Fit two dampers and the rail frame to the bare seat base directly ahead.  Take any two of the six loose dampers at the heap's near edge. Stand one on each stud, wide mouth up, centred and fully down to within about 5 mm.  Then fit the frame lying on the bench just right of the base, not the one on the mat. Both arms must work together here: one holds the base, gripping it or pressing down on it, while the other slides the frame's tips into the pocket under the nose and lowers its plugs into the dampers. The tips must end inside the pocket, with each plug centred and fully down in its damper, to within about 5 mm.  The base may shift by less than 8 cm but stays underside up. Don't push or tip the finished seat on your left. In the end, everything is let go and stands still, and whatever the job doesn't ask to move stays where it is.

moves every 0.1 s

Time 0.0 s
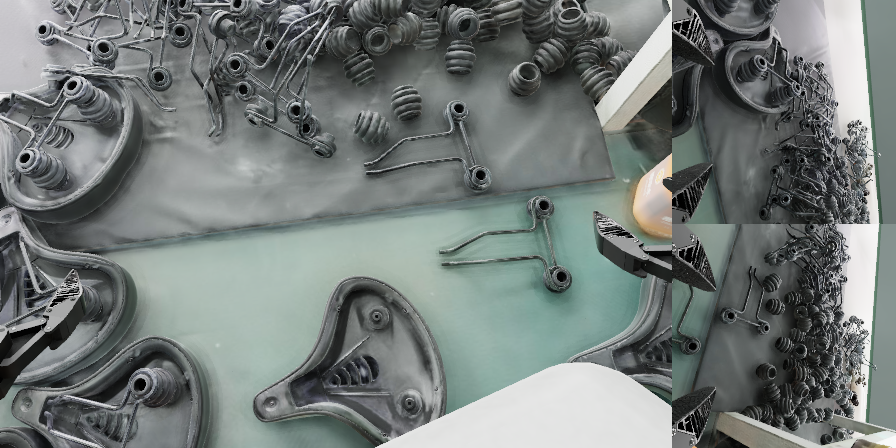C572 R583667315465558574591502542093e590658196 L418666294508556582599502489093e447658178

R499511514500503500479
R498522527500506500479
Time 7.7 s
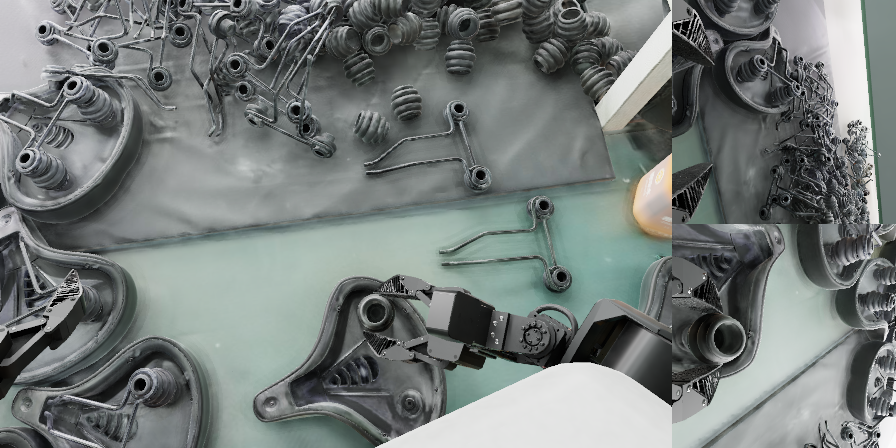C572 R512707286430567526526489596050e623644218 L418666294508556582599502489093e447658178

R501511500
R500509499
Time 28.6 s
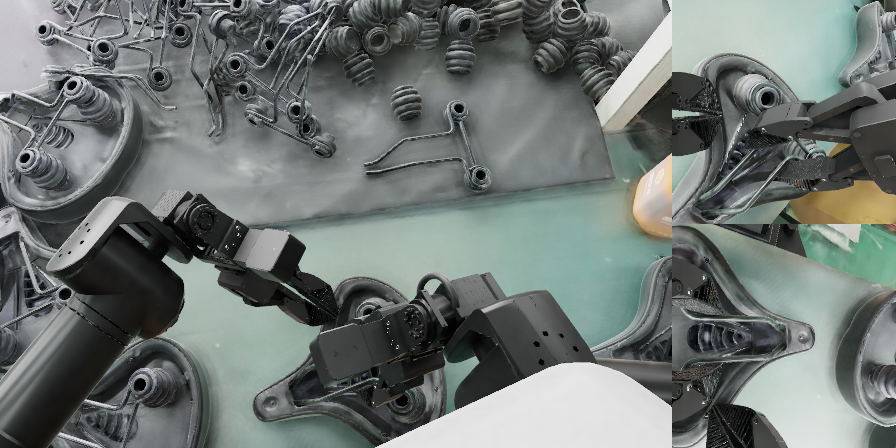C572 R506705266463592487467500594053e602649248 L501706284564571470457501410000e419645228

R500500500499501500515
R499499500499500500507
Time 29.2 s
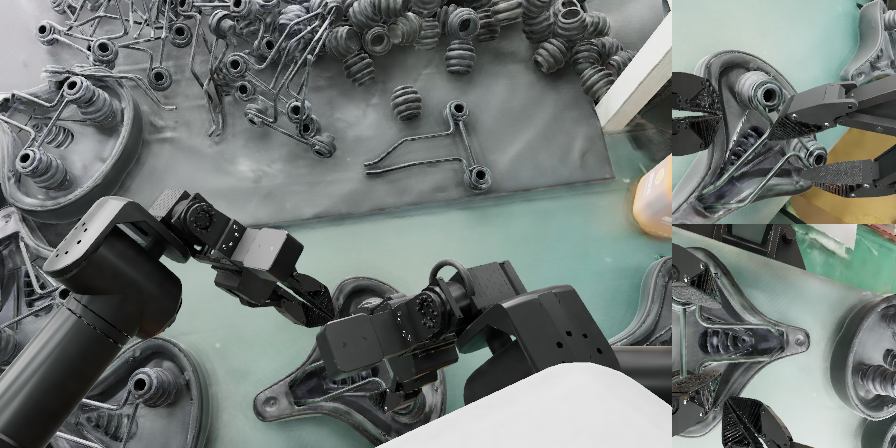C572 R508696266464592485467502594064e603646252 L500705283563571469457499410000e419644228

R526459512 L483460511
R521470511 L481449515
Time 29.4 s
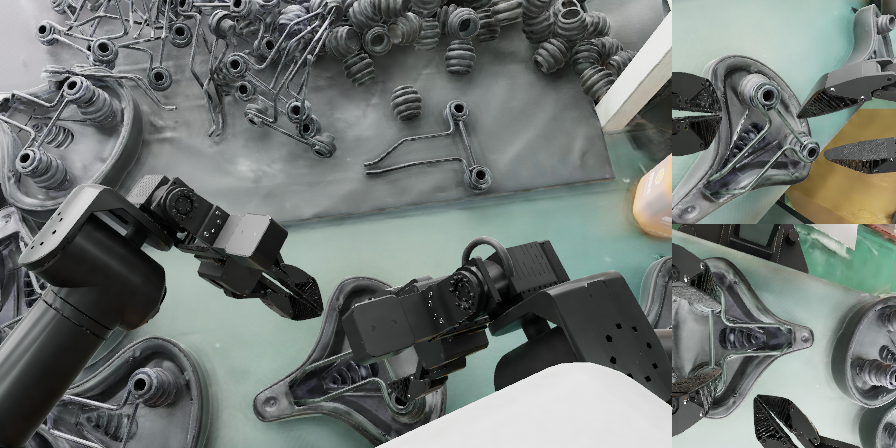C572 R515686269464592486467501594064e608641255 L495696285563571468457498410000e415641229

R512486505 L484457514
R503494503 L490469511
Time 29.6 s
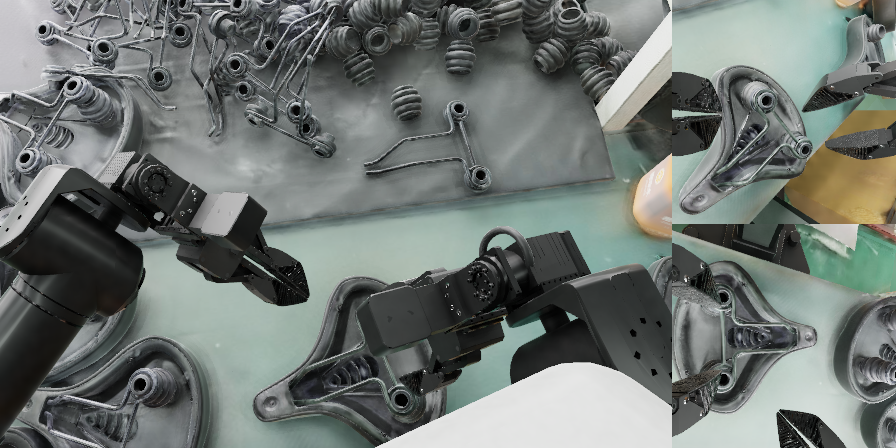C572 R517684270464592487467500595064e610640256 L492690287563571469457499410000e413639229

L497483504e492489505
L500491503e494492504
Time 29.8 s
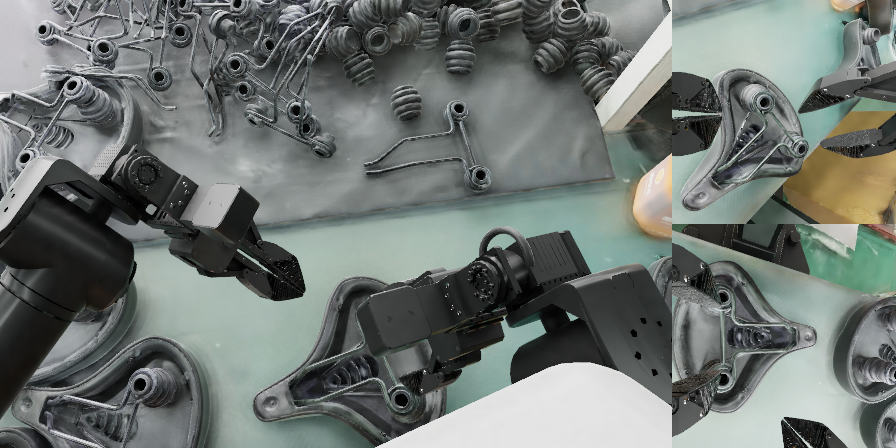C572 R517684270464592487467500595064e610640256 L491686288563571470457500410000e411637230

L501497501
L503497500
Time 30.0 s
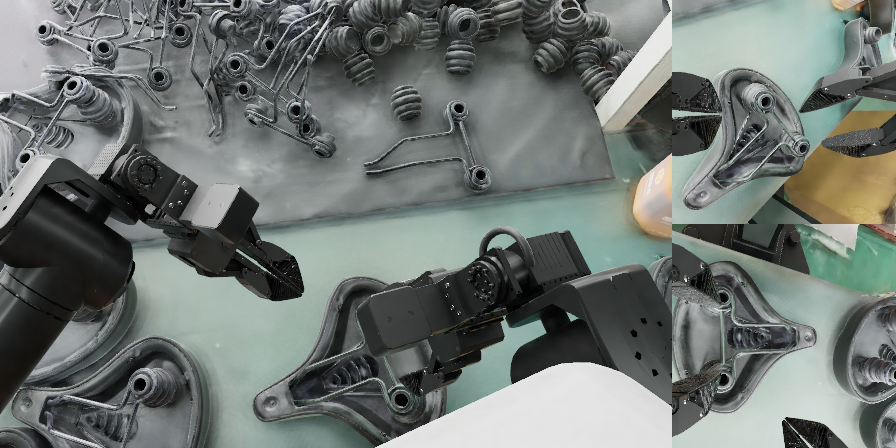C572 R517684270464592487467500594064e610640256 L491686288563571470457499410000e411637230

L503497501
L502497501
L502498501
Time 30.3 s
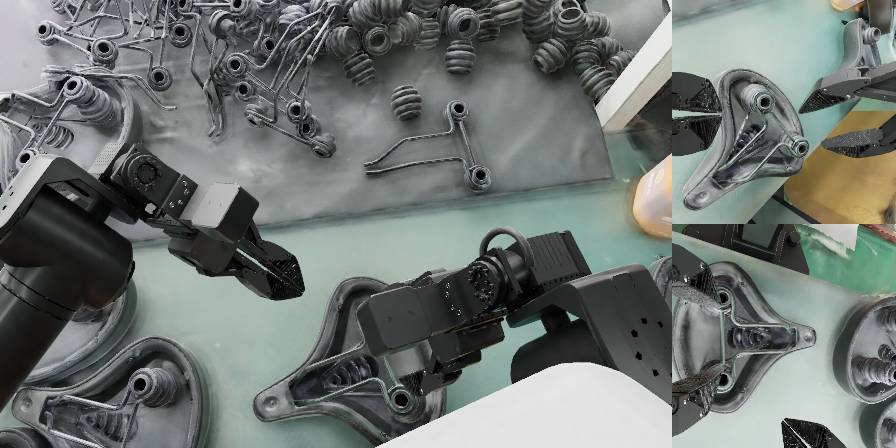C572 R517684270464592487467500594064e610640256 L491686288563571470457500410000e411636231

L502498500
hold
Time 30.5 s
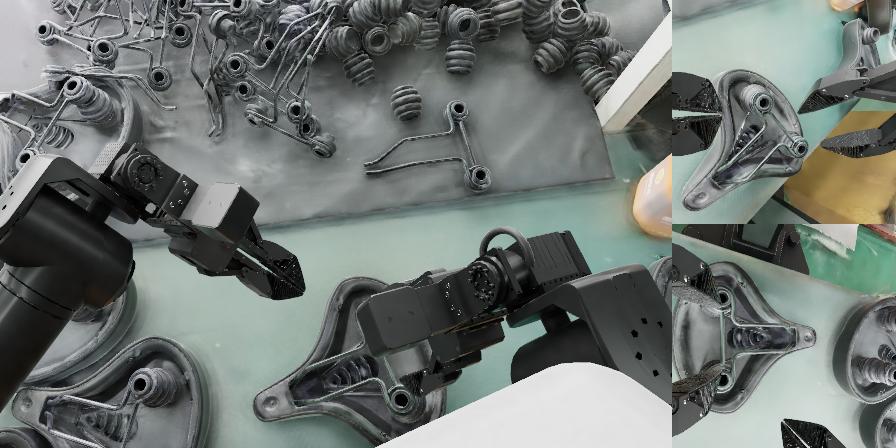C572 R517684270463592487467500594064e610640256 L491686288563571470457500410000e411636231

hold
hold
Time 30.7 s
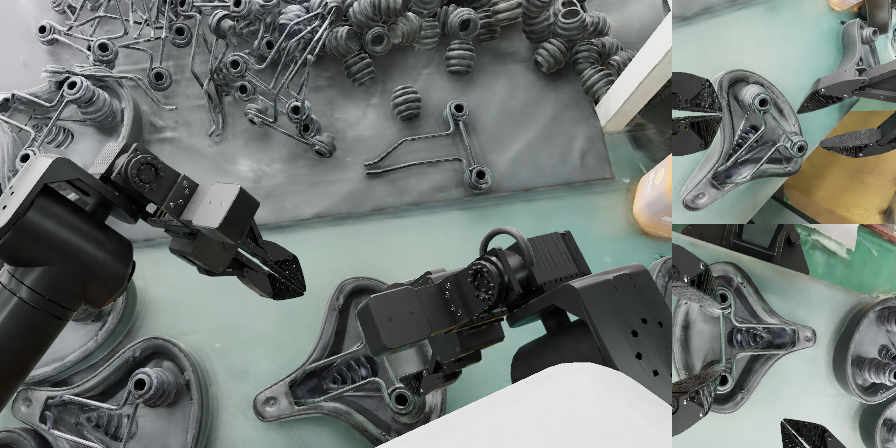C572 R517684270463592487467500594064e610640256 L491686288564571470457500410000e411636231

hold
hold
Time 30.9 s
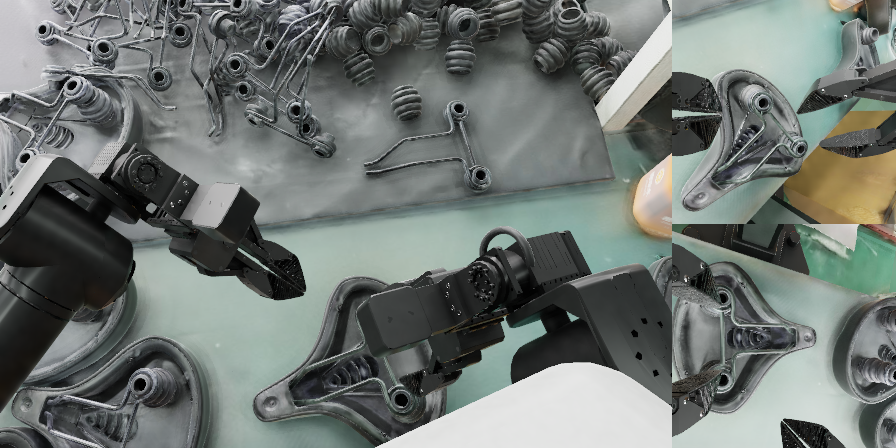C572 R517684270464592487467500594064e610640256 L491686288564571470457500410000e411636231

hold
hold
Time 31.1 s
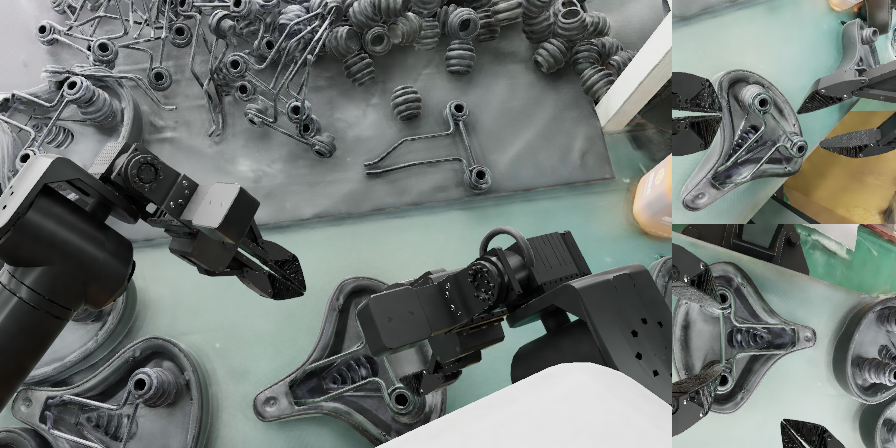C572 R517684270464592487467501594064e610640256 L491686288564571470457500410000e411636231

hold
hold
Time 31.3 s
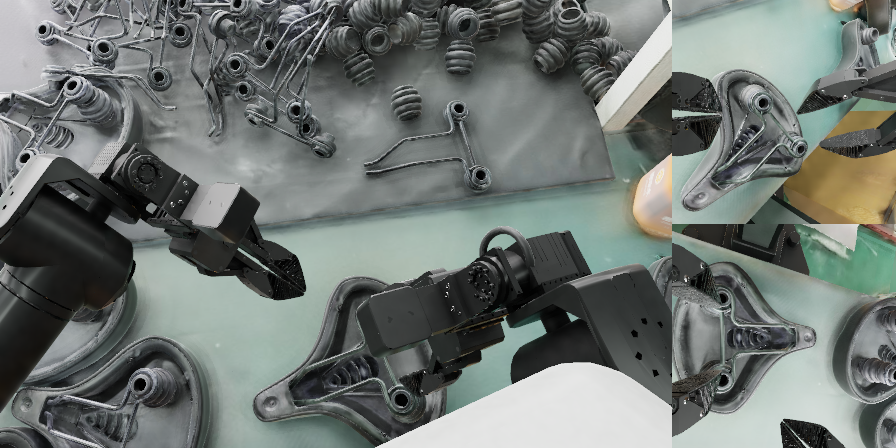C572 R517684270464592487467501594064e610640256 L491686288564571470457500410000e411636231

hold
hold
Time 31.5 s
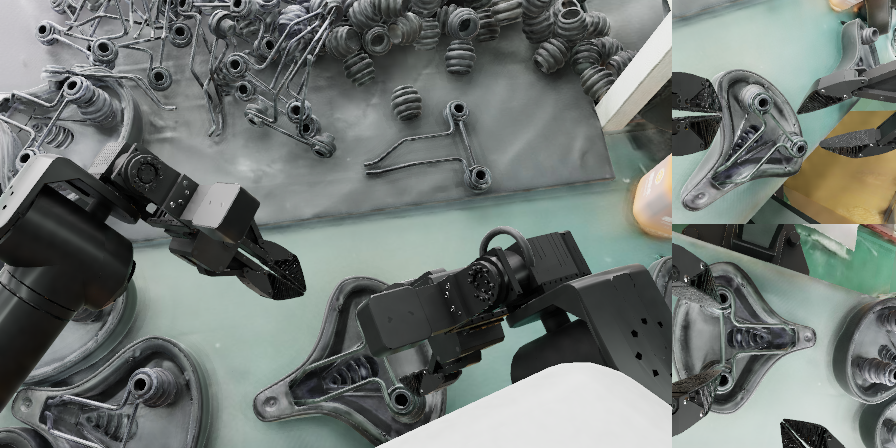C572 R517684270464592487467501594064e610640256 L491686288564571470457500410000e411636231

hold
hold
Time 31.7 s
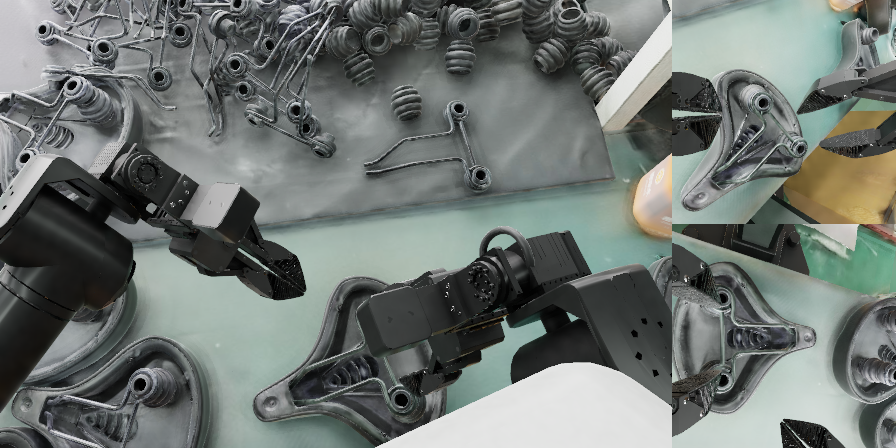C572 R517684270464592487467501594064e610640256 L491686288564571470457500410000e411636231

done
